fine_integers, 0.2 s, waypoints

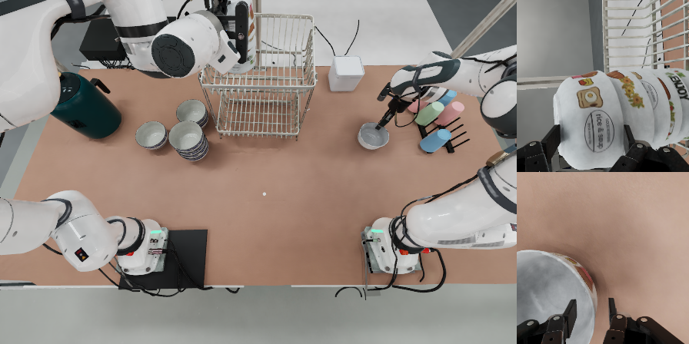R 525 -587 61, -16 13 -98, 76 -62 -20, 39. L 579 111 546, 91 -16 -39, -38 8 -92, 73. Camera -55 18 936, 36 1 -93, -1 -100 -2
52501,-58697,6053,-26710,-12624,1347,3927,57888,11087,54635,-13761,16586,-10904,7265

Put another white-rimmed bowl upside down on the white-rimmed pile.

52565,-58657,6160,-26660,-12708,1329,3602,57876,11080,54632,-13767,16596,-10894,3853
